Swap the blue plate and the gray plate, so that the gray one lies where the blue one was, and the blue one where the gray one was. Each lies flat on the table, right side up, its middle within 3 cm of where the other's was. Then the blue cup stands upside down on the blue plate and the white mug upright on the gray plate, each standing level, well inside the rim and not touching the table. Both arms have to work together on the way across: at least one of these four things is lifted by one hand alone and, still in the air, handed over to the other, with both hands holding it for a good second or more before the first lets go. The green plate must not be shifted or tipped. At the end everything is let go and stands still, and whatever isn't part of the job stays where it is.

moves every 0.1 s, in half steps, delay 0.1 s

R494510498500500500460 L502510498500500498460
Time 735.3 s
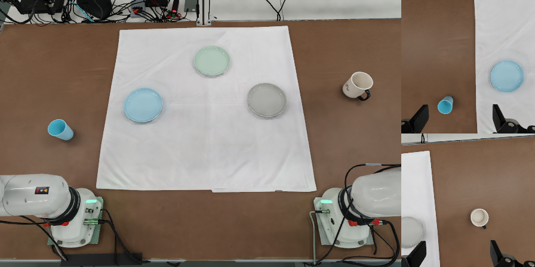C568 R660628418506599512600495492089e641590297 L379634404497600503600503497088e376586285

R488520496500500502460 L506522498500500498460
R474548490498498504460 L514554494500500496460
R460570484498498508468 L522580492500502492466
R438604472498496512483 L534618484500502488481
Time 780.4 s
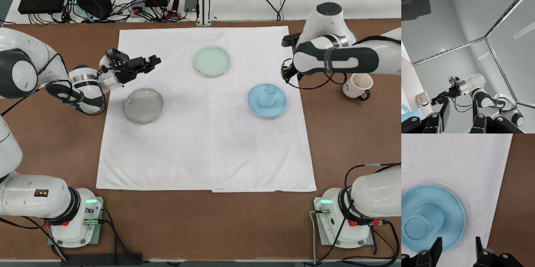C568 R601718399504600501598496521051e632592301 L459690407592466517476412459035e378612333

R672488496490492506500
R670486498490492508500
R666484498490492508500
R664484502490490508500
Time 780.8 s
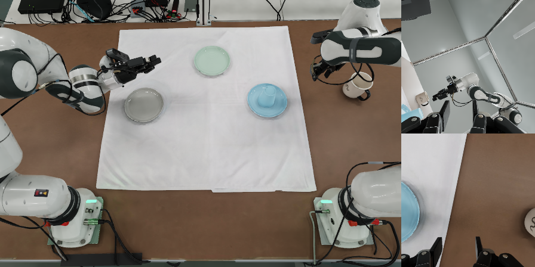C568 R630717401506600497597495523051e637591300 L459690407592466517476412459035e378612333

R664482508490490508500
R652490512492490508500
R644500518492492508500
R616522520492492506500
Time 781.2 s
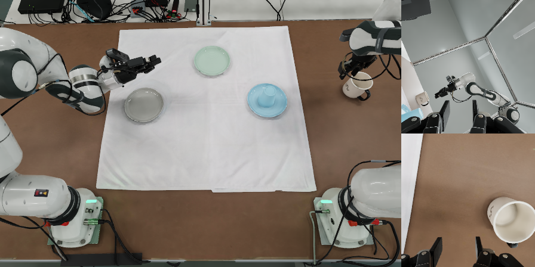C568 R657715401505600494597496526051e642592301 L459690407592466517476412459035e378612333

R594540520492492506500
R558550516494492506500
R534554514494492506500
R516542514498492504500
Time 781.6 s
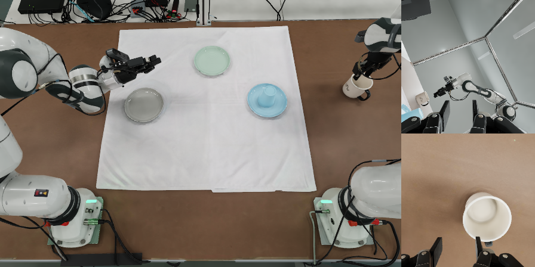C568 R671720402504600491597498526051e646594306 L459690407592466517476412459035e378612333

R508530514498492504500
R506516512500492504500
R506506510500492502500
R506502510500492502500
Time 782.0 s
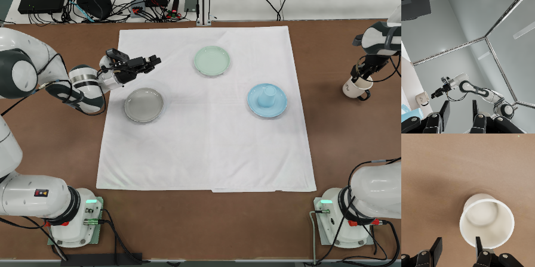C568 R672724403504599490596499526051e647596310 L459690407592466517476412459035e378612333

R506500508500492502500
R504502508500494504500
R504502508500494504500
R504502506
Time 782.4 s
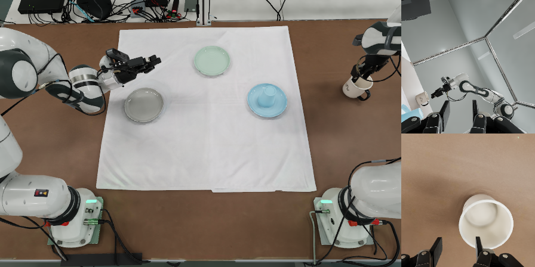C568 R672724403504599490596499528051e647596310 L459689407592466517476412459035e378612333

R502504506
R500504502
R496502502
R492500500
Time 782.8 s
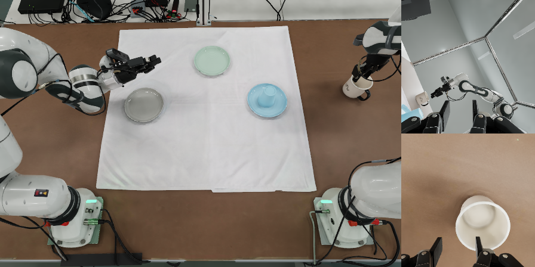C568 R674725404504599490595499530051e648596311 L459689407592466517476412459035e378612333

R492498500
R492498498
R494498498
R496498498
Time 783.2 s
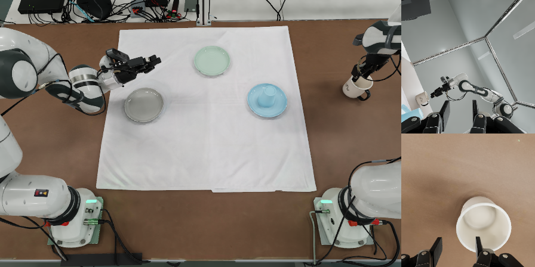C568 R673725404503599490595500530051e648596311 L459689407592466517476412459035e378612333

R498498496
R498498498
R500498498
R500500498
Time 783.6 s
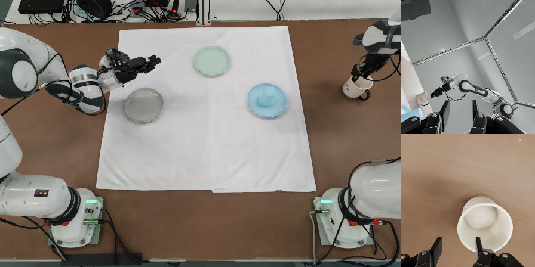C568 R673725404503599490596500529051e648597311 L459689407592466517476412459035e378612333

R500504500
R500516500
R500526502
R498542502
R500556506
R500564508
R500566508
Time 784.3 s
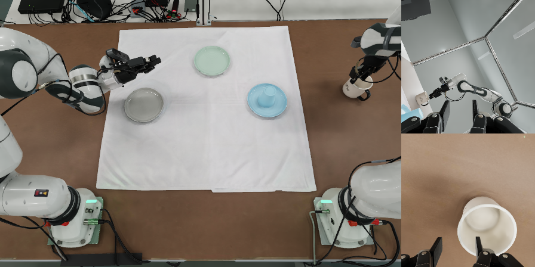C568 R673729404502599489596501529051e649598313 L459689407592466517476412459035e378612333

R500558506
R502548504
R502534504
R504524504
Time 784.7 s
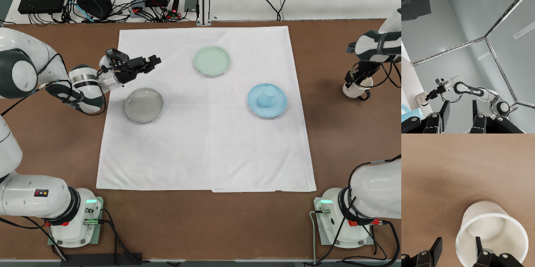C568 R672737404501599489596502530051e650600317 L459689407592466517476412459035e378612333

R504516504
R504510504
R504508502504500496460
R504506502504500496460
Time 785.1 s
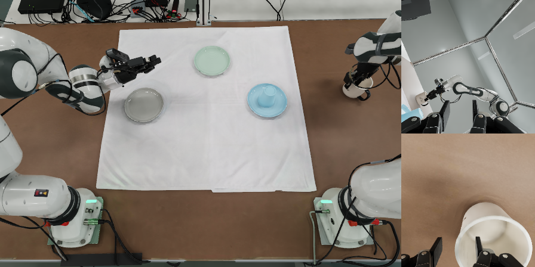C568 R672738404501599489596502530050e650601318 L459689407592466517476412459035e378612333

R504508502504500496460
R504508500502500496467
R504502498502500496482
R504496496500500496489
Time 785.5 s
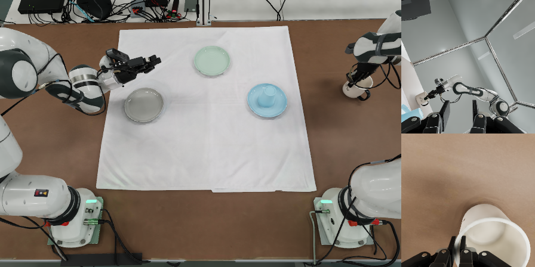C568 R672738405502599490595501530011e650601318 L459689407592466517476412459035e378612333

R504476496500500496490
R504456496500500496490
R504434496
R502414494
R502410492
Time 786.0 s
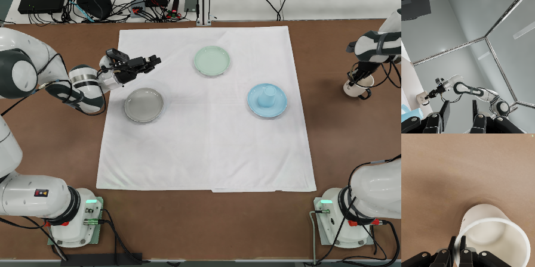C568 R672735405502600491596501530011e650600317 L459689407592466517476412459035e378612333

R500414494
R500438494
R498460494
R498478496
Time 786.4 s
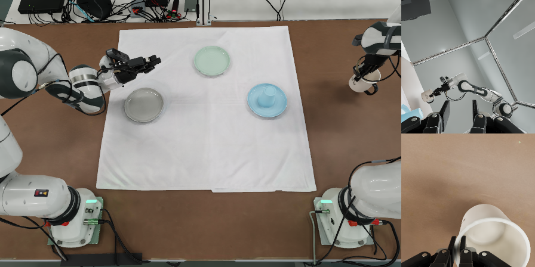C568 R673726405503600491596500529011e648597312 L459689407592466517476412459035e378612333

R498486496
R498486496
R498486496
R498486498
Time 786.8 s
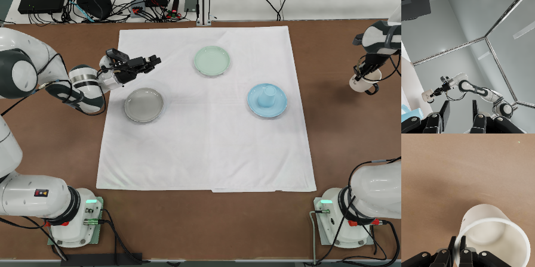C568 R673725405503600491596500529011e648597311 L459689407592466517476412459035e378612333

R498486500
R500490500
R500494500
hold
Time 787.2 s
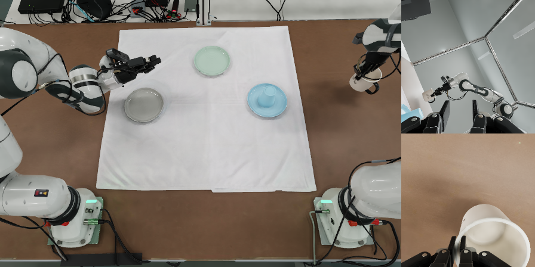C568 R672723405503599490595500530011e648596311 L459689407592466517476412459035e378612333

R504502498
R504502498
R504502498
hold
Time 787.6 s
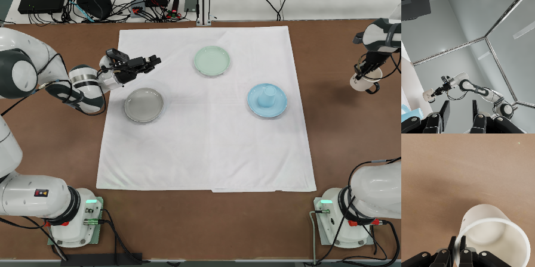C568 R672723405503599490596500530011e648596311 L459689407592466517476412459035e378612333

hold
hold
hold
R490500498500504500490 L500502500504502502529
R478498500500508500490 L502502498506504506529
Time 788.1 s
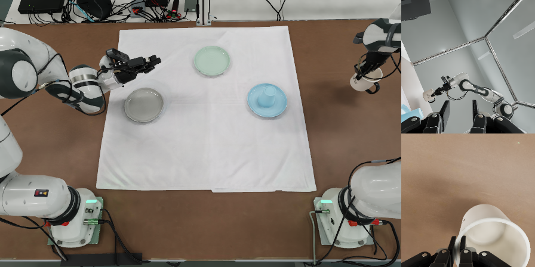C568 R672723405503599490596500530011e647596311 L459689407592466517476412459035e378612333

R446490500500520500490 L506502496514506514529
R418482500500530500490 L510504492522510522518
R376472500502542500490 L516510488532516536506
R346462500502550502490 L520512488540520546500
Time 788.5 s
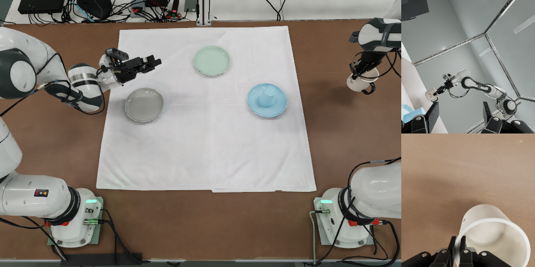C568 R666722405503599489598499521011e646596310 L460689406594469514479414453065e378610332

R322458498504558504490 L524512490546522552500
R310456494504562506490 L528512490548522556500
R310456492502564506490 L530514490550522556500
R314456492502564506490 L530516488552522556500
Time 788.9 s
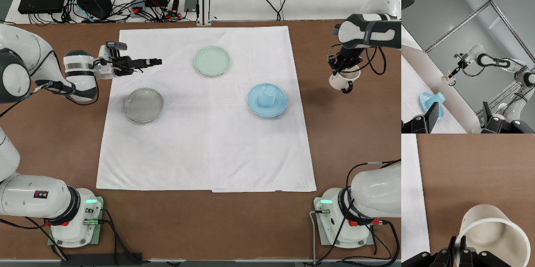C568 R641717407502600490600497494011e640594308 L462690404600490501493423436065e380605326

R316458494502566506490 L526518488552522556500
R316458498502566508490 L524518490552522556500
R314458502500566508490 L522516492550522556500
R314460504500566508490 L522514494550522556500
